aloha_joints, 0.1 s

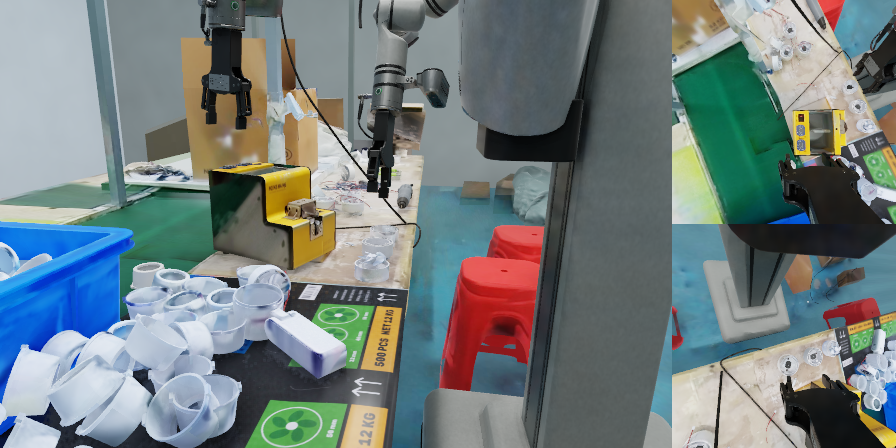R joints 51 95 -145 -115 -128 -71 105, 199 -12 108, 3 33 -94, 19 92 33, 62. L joints -91 -91 128 37 -83 -89 73, 446 83 234, 9 -3 -100, -92 37 -9, 62. Camera 105 845 274, 19 -95 -26, -98 -20 0
[-1.587, -1.594, 2.237, 0.640, -1.450, -1.553, 1.280, 0.99, 0.885, 1.656, -2.535, -2.004, -2.230, -1.239, 1.839, 0.98]

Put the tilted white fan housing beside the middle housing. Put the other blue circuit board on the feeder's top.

done
